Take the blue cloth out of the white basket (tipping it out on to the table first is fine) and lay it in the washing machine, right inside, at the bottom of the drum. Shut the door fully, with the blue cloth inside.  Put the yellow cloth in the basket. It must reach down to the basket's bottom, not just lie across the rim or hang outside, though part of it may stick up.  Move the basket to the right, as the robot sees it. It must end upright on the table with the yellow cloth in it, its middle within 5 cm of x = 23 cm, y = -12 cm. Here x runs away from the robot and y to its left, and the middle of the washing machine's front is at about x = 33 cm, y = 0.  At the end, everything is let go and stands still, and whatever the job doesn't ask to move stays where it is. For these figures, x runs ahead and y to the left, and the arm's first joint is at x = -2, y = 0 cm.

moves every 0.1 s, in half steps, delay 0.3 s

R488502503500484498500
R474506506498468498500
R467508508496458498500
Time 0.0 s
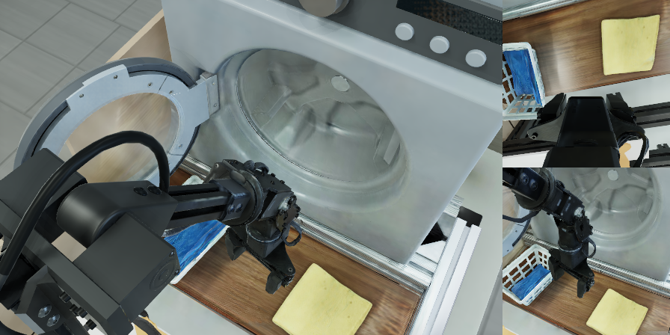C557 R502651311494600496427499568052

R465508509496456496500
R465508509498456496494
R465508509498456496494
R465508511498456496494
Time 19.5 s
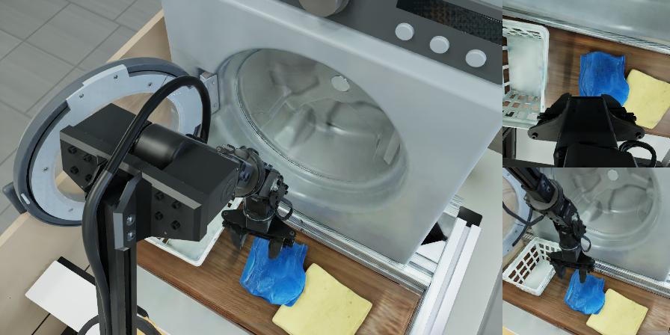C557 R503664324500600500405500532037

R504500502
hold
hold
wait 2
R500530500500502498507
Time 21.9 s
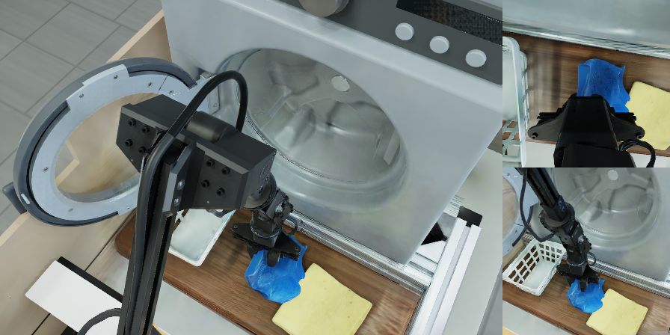C557 R506676326503600504407501538014

R490492495496494502489
R488492495494494504490
R488498495496494502493
R490502495496494502495
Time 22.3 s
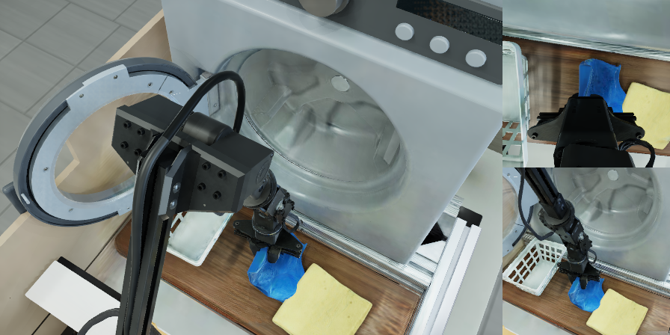C557 R506674327504600505408502538009

R490502495496496502495
R490504495496494502495
R490504495496494502495
R490502495496496502495
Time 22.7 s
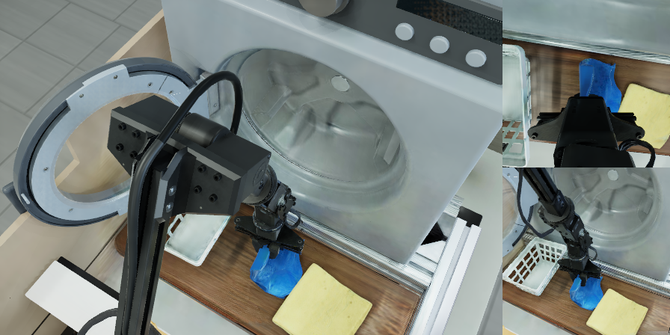C557 R507673327504600505407502538005

R490502495
R492502497
R492502497
R494502496
R496502496
R496502498
R496468496
R496434498
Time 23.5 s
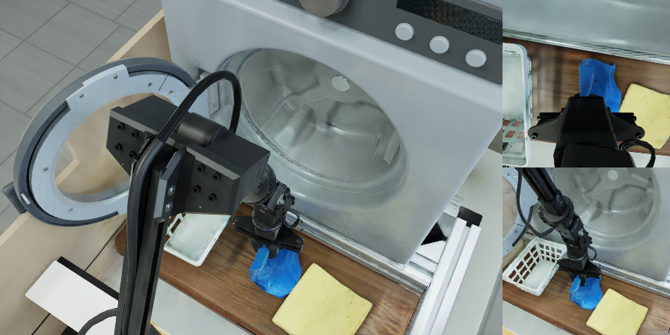C557 R506673327504600505407502537005

R504422504504492496495
R515422515513486491495
R513436513513476489495
R513446513515470487495
R513450511515468487496
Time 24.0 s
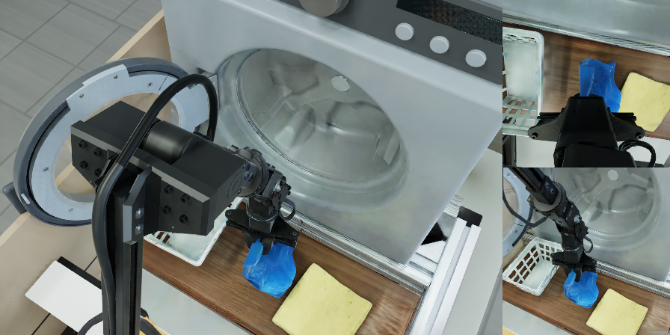C557 R504663325501600501405501532005

R515448511515468485496
R517450513513468485496
R517450515513468485496
R517454515515468487496
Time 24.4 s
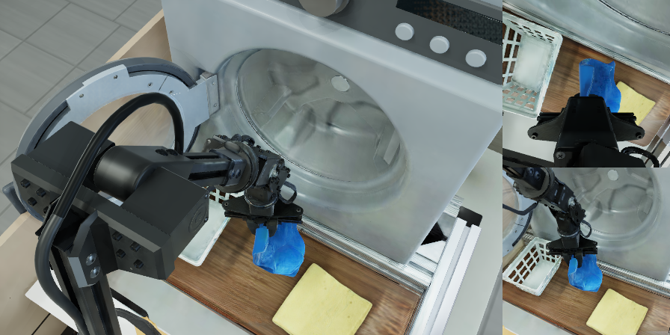C557 R505654327507599510401506510005

R519456519517468487496
R521464519513472483496
R521468519513472479496
R523470518512470477496
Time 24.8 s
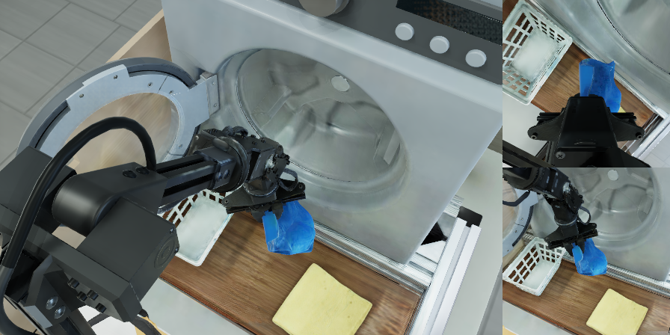C557 R506646329511598518403514482005

R525470520512472477496
R526474522512472477496
R526476524512470475496
R526476524512470475496
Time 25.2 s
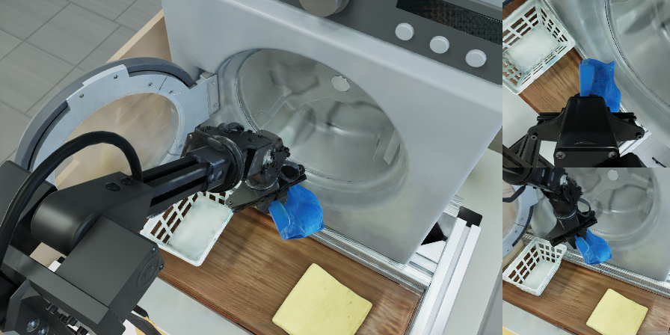C557 R508643331516596524411524461005

R526476524512472477496
R526478526512472477496
R528480526512472477496
R526482526513472479496
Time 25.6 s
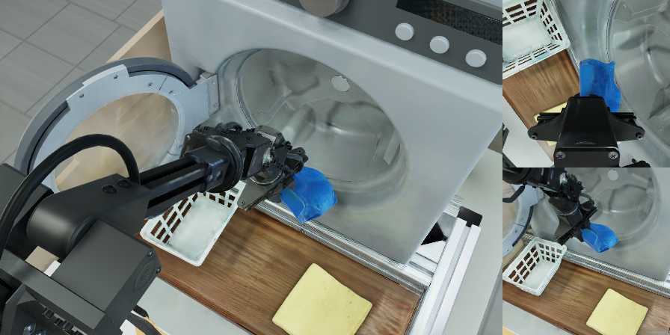C557 R510641334522592532427537442005

R526484524513474479496
R541484541513486485496
R552488558511498491496
R550490551510504493496
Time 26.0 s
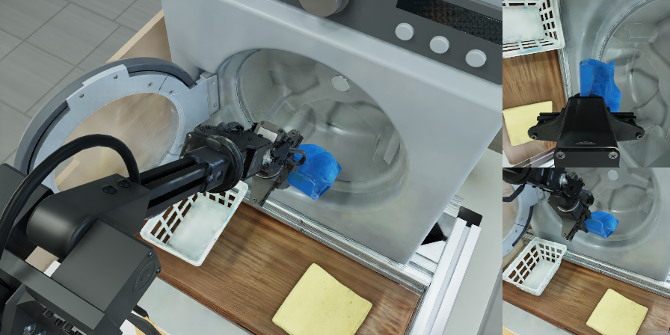C557 R512638339525587542451549428005

R547500547510506493496
R546504549510506493496
R543506545508504495496
R532512526508504495496
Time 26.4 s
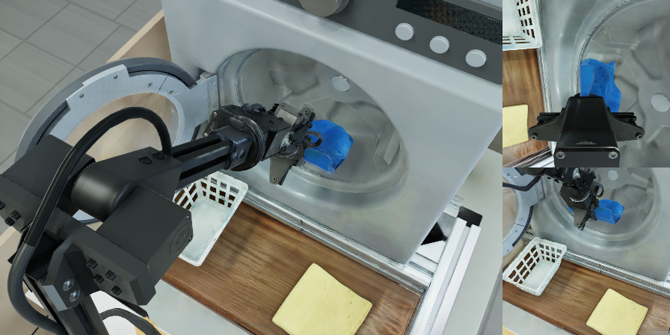C557 R517639348525585547457553427005

R523516512508506495496
R520516505506506498496
R516504503506506498496
R518500501506506498496
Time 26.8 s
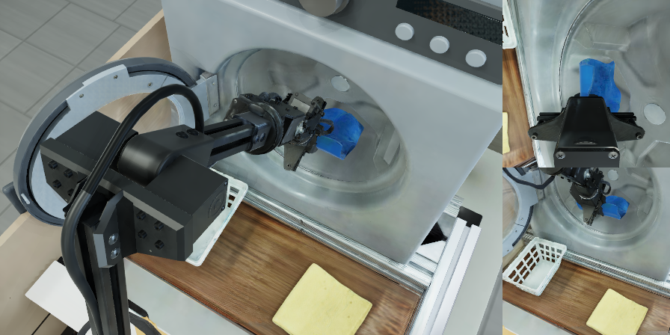C557 R522642355527583549459556428005

R518500503506504496496
R518502503506506498496
R516502503506504498496
R516500503506504496496
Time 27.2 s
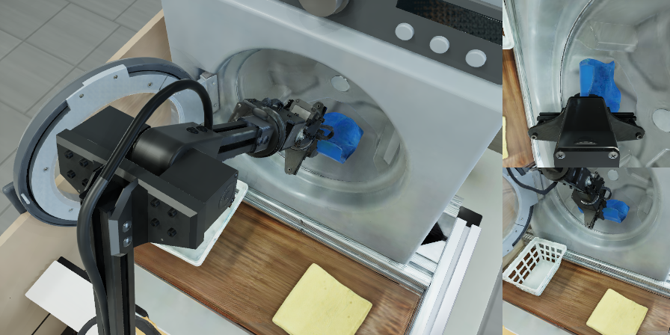C557 R522645355527583549458556428005

R518500503506506496496
R518500503506504498496
R514498501506504498496
R514496501504506498496
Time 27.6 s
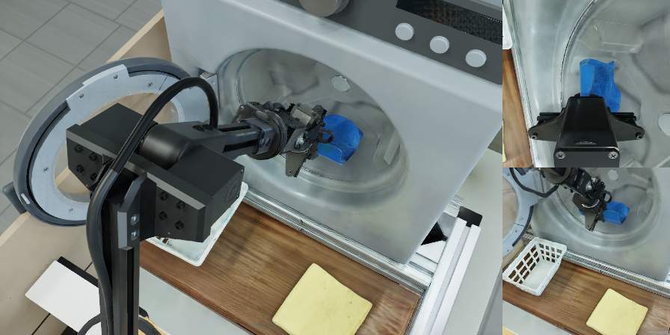C557 R523647356528582549459557428005

R514496501
R514494501
R514494501
R510496501
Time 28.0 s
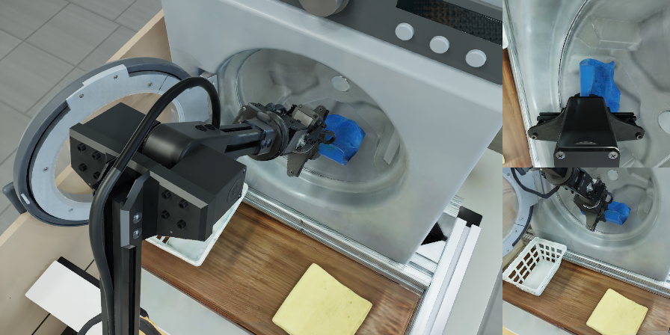C557 R523647356528582550458558430005

R508498499
R506498500
R504498500
R504498500
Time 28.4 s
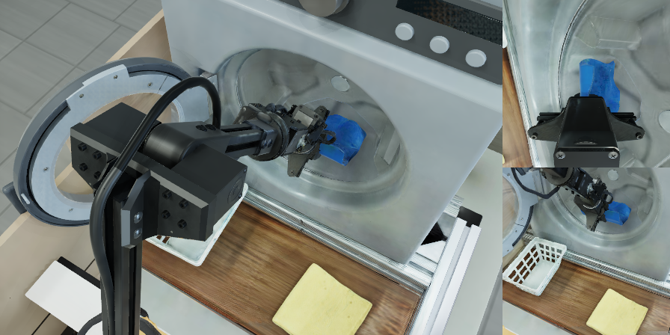C557 R524647356529582550458558430005

hold
R502500498500500500520
R502500498500500500520
R502498500502500500514
R498496502
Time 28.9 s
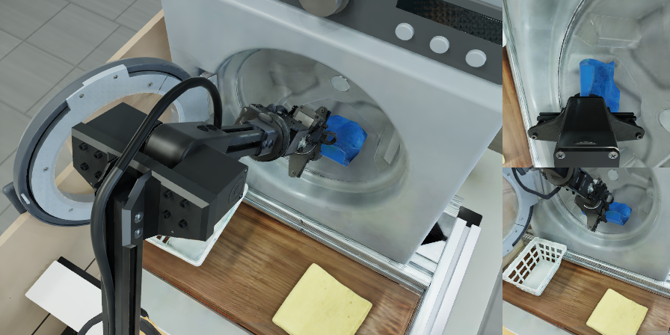C557 R524648356529582550458558430007

hold
hold
hold
R493476488
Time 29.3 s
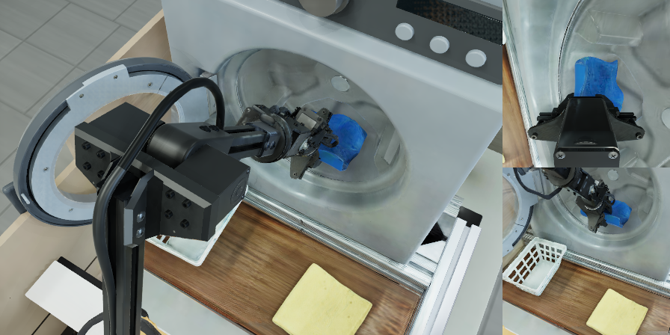C557 R524648356529582550458558430023

R484458475
R474444466498502502500
R467444460496504504500
R459454457497508508500
R453462459495508510500
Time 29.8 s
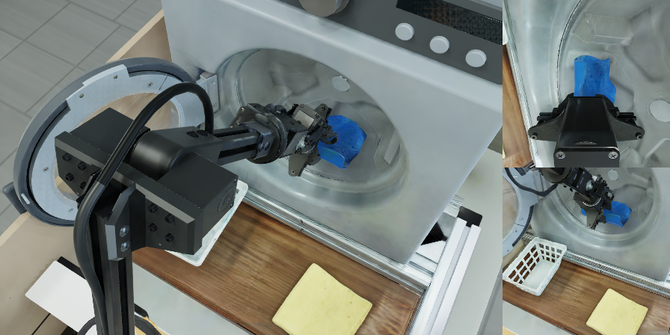C557 R523643354530580551458560432023

R453472463493506511500
R467484480496502506500
R473488484496502504500
R473488480494502506500
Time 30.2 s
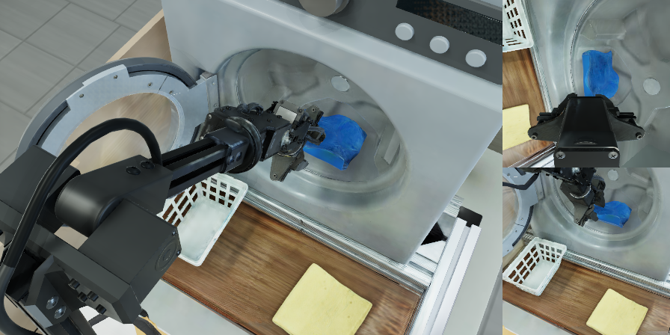C557 R517634345529583547449555434023

R471486480494500506500
R475488486496502504500
R479492487496502504500
R481494487
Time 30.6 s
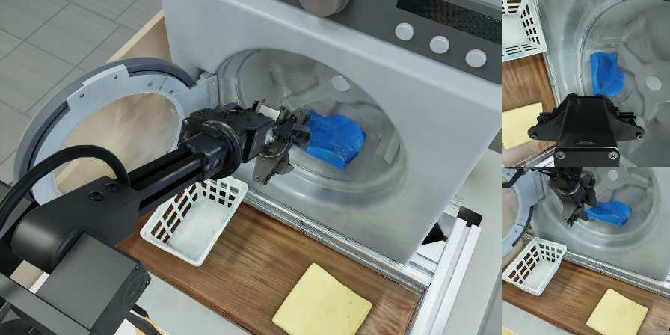C557 R513631341527585545445552435023

R483494489496500504500
R483496489
R483496489496500504500
R483496491
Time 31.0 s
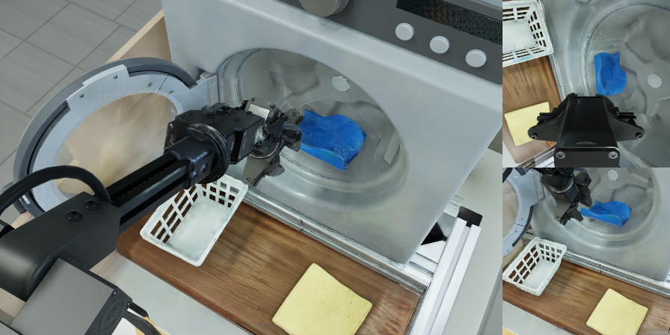C557 R510629339527586544442551436023

R488498495
R490500495
R490502497
R490504497
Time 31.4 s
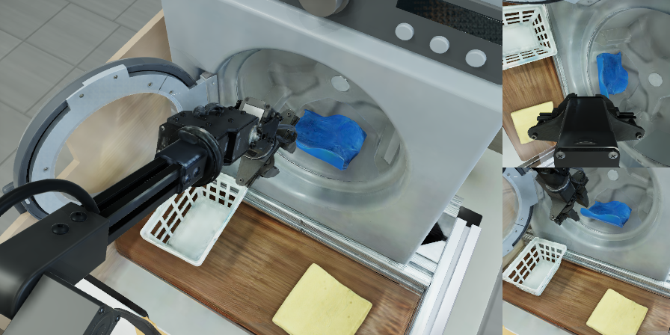C557 R509628338526586544441550436023

R492504497
R492502497
R494500498
hold
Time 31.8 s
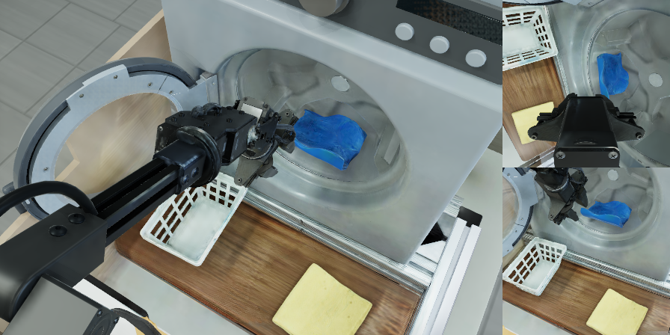C557 R508628338526586543441549436023

hold
hold
R473468486495506508493
R444436474489510519493
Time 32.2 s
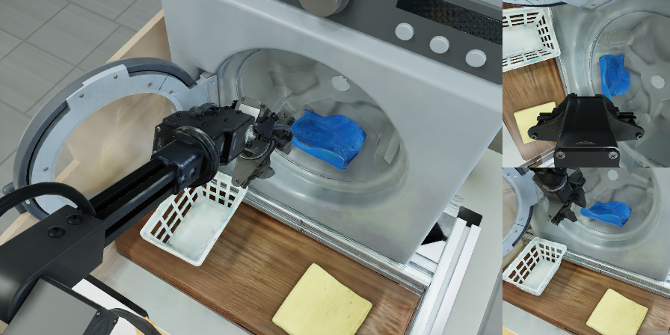C557 R507628338525587543441549435023

R432412475491508519488
R434410479493508517492
R430414481493508519487
R424416481493508521491
R425428489491492513500
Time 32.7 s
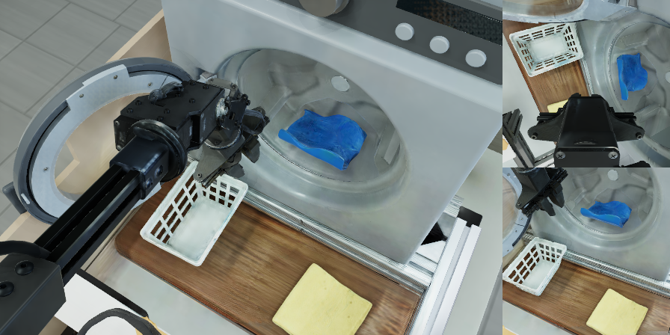C557 R496618331515594530431532436011

R427440493486474505500
R430452497484470501500
R434458501486470501500
R454472503492478499500
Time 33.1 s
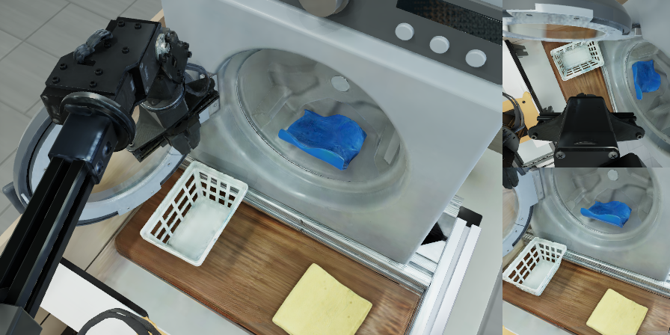C557 R482604326505598521427518434000

R454474503490480499500
R442470500484476499500
R450474504490480501500
R451480513492480501500
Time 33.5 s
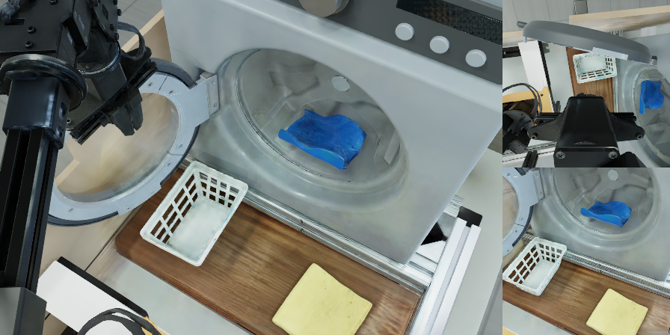C557 R470596325500599513440511421000

R443478522488478501500
R451484521490482501500
R456496535496488500500
R455500549500488500500
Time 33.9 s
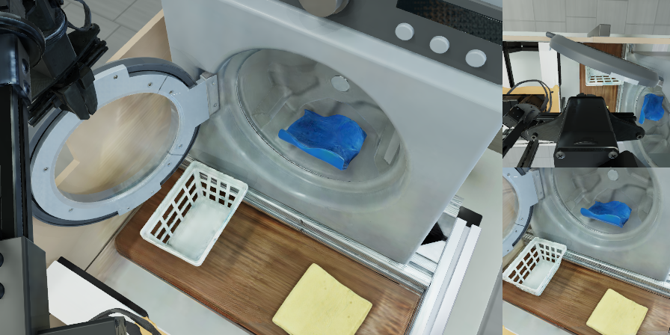C557 R460590326499600505452504412000

R450504558500486500500
R454518551500488500500
R463530543500490500500
R472532536500492500500
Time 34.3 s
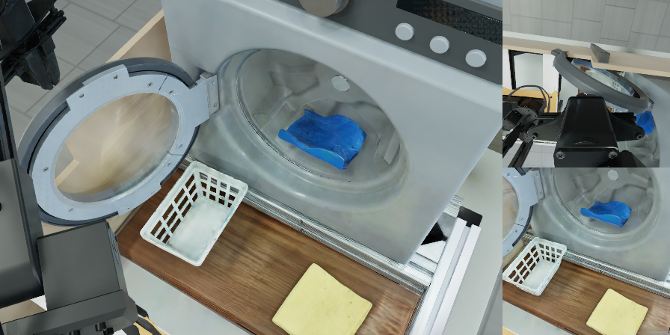C557 R451589334499600502461502408000

R484518525
R493520513
R497524508
R498524504
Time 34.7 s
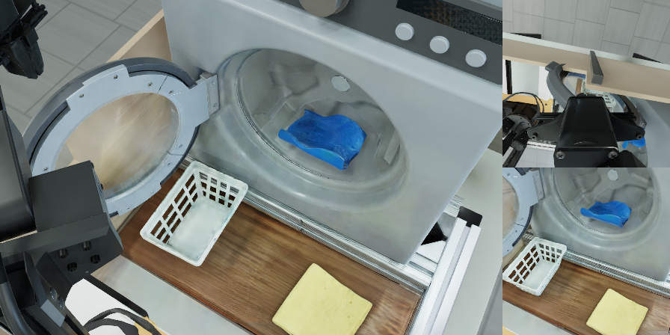C557 R445594340499600499465499406000

R498522502
R498518504
R498516504
R498514504
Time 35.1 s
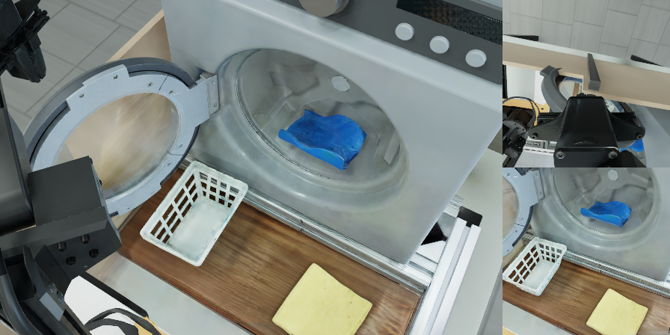C557 R444597341499600500465500406000

R498516506
R498516504
R498510504
R500504506
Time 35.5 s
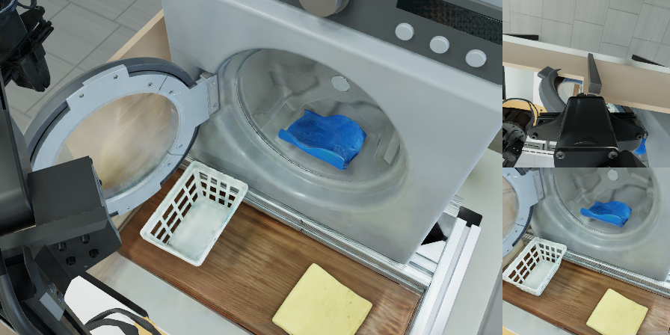C557 R444600341499600500466500406000

R498502506
R498502506
R498502506
R498502506
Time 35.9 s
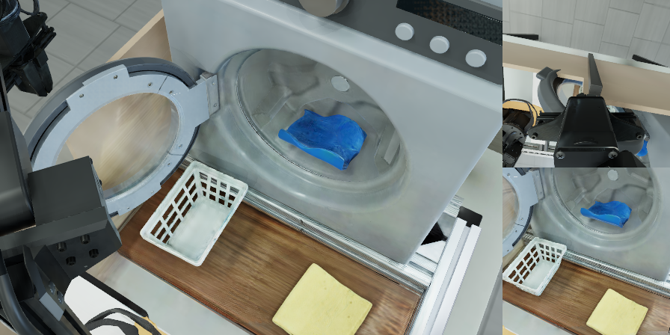C557 R444602341499600500466500406000

hold
hold
hold
R517498479500506500500
R531498458500514500500
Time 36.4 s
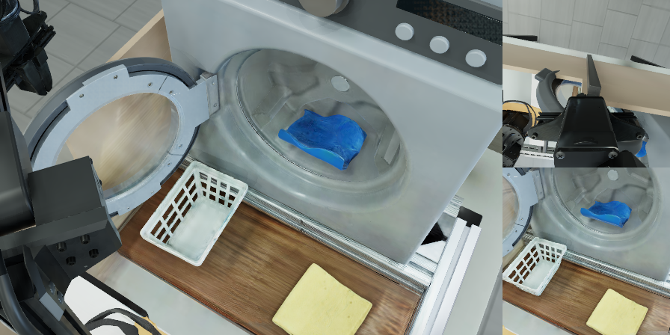C557 R444602342499600501466501406000

R542496445502520500500
R550496442502528500500
R549498450500526500500
R551496456500530500500
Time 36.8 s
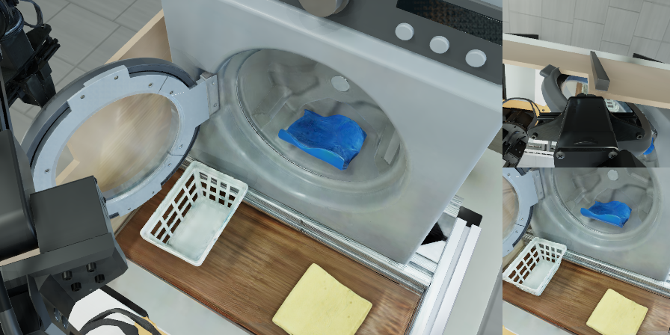C557 R447603336499600501463500407000

R557498454500538500500
R540496469500526502500
R536496475500526502500
R544498473500534500500
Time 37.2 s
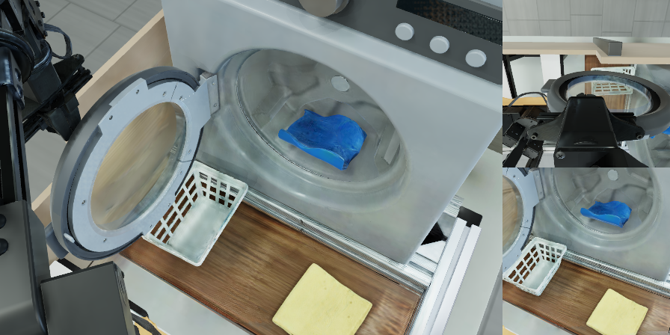C557 R456602327500600501446501416000

R556500472502542500500
R554498474504542502500
R551498478508540501500
R549498483510540501500
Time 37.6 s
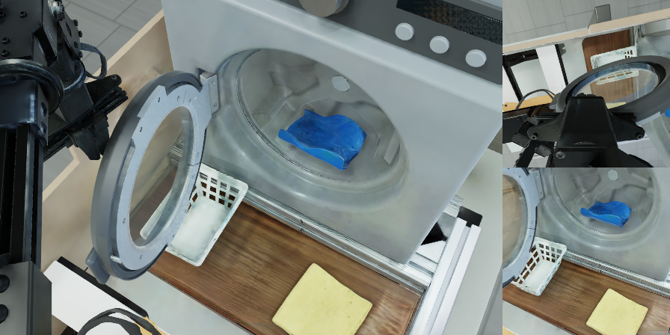C557 R464602322500600503430502428000

R547498487514540499500
R547498489514540499500
R547500491514538499500
R548498493514540499500
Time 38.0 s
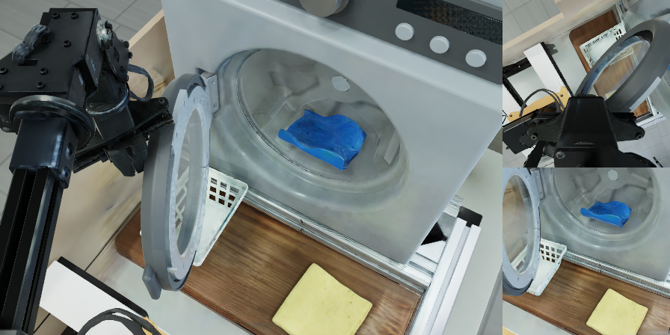C557 R473602318500600508414504448000

R548498495514540499500
R548498497516538499500
R550498498516538499500
R552498498516540497500
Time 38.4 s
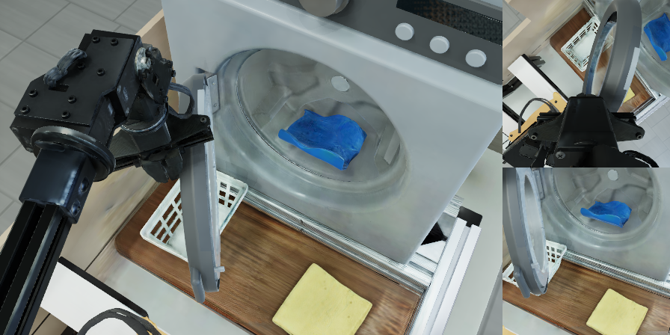C557 R482602316505598517404509472000

R554500502516540497500
R554500504516538495500
R559500508518538495500
R561498512518536495500
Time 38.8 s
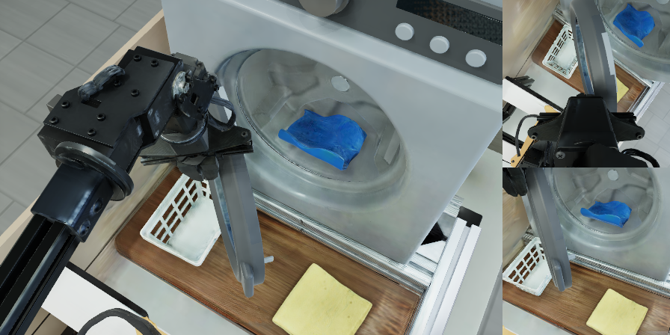C557 R491602317511596526401513497000

R563500516520534495500
R562502522520532495500
R556500524518528497500
R546500523514520497500
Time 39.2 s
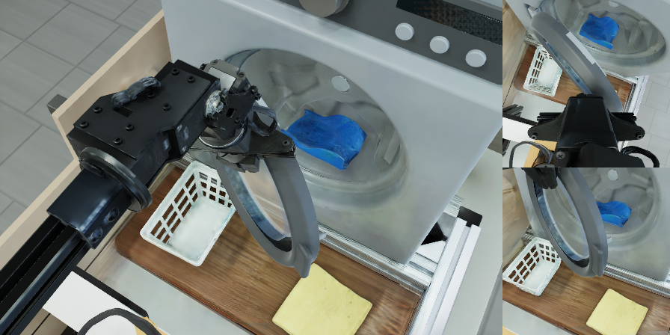C557 R502601319523590536404516522000

R537502519512516497500
R523502510506510500500
R519498509502506500500
R521496511
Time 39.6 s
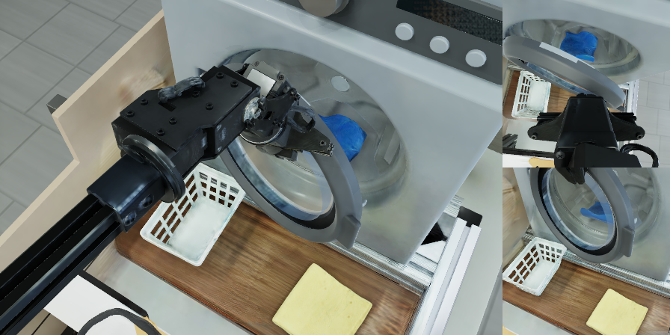C557 R511602323531586541409515538000

R521496513502506500500
R519498511504506500500
R517498509
R517496507
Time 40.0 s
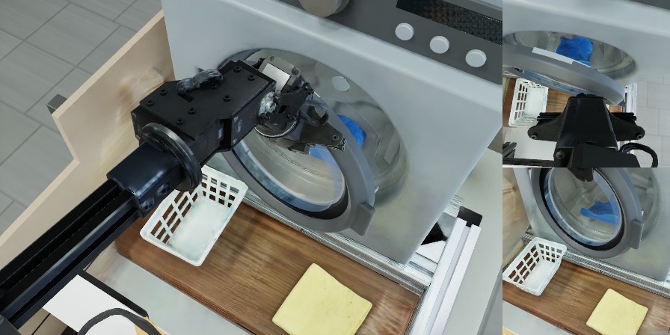C557 R514603326532585541410515541000

R517496509
R517496509
R512498505
R508498501
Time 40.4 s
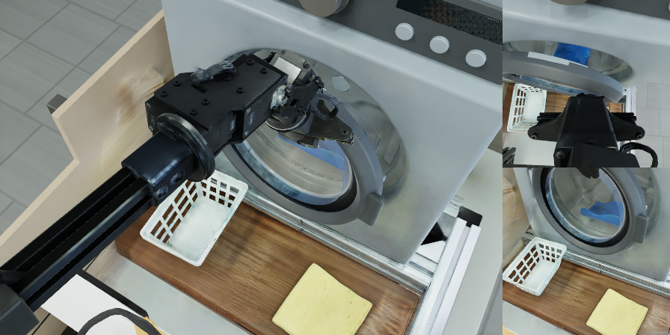C557 R516603327533585541411514542000

R506496500
R506496500
R506496500
R506496500
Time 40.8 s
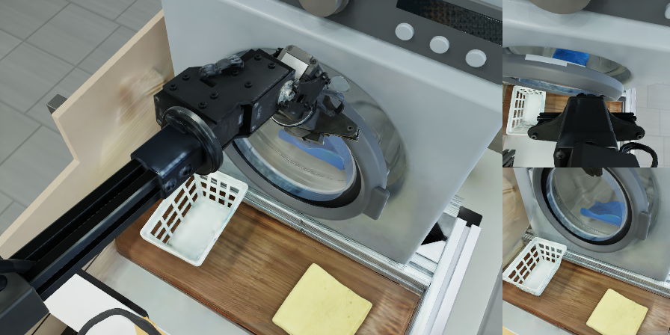C557 R517603328533585541411514543000

R504498502
hold
hold
hold
R504500504
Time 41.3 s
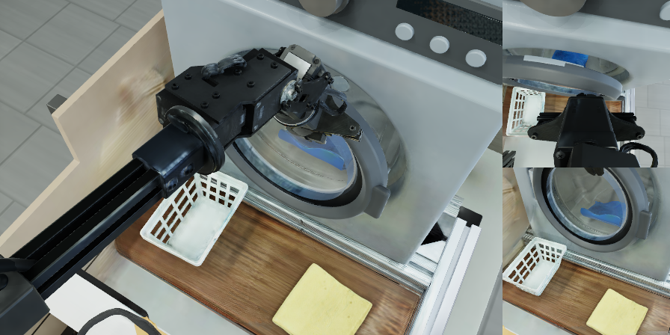C557 R518602328534585541411514544000

R507500508
R507500510
R507500510
R507500512
R507500510
R505500510
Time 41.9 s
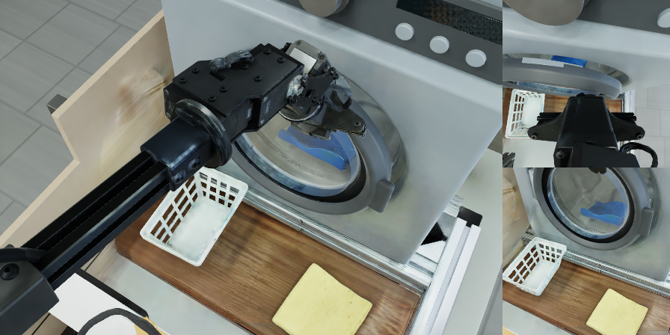C557 R519602329534585542411514544000

R507500512
R507498512
R509496515
R500500500500500500500
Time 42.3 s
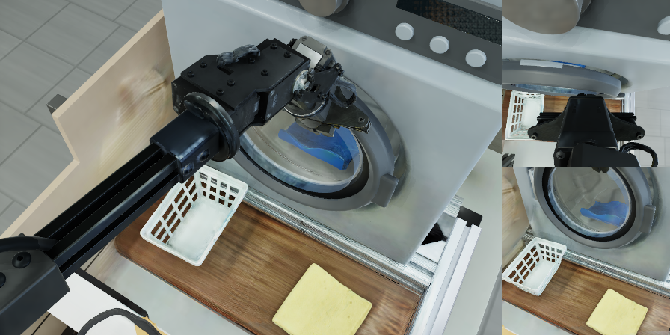C557 R520603331533585541411513544000

R500500500
R502498504
R502498504
R492514478
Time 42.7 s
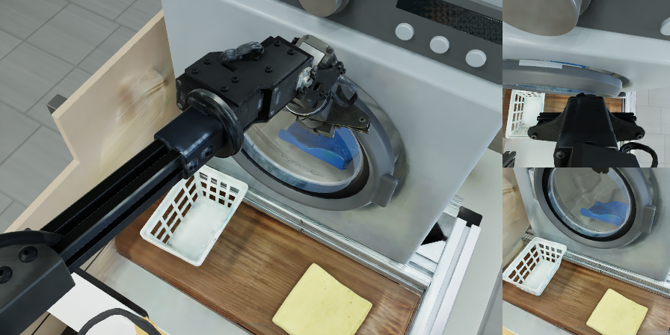C557 R520603331532586540411513544000

R483528455
R478534441
R480546445492504505514
R487560457488506507509
R490560467488506507505
R494566476485508511509
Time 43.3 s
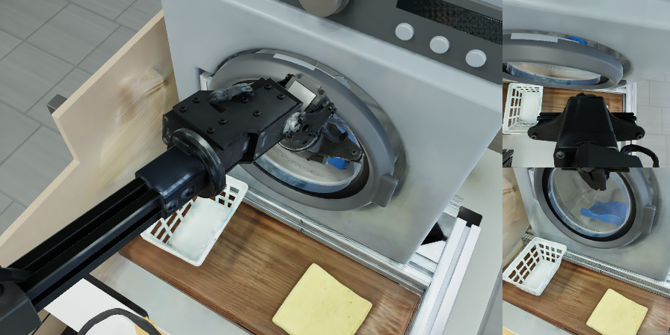C557 R518607324533585541411513545001

R499572486481510513510
R501578488479510514506
R499582488477508514513
R499582488477508514512
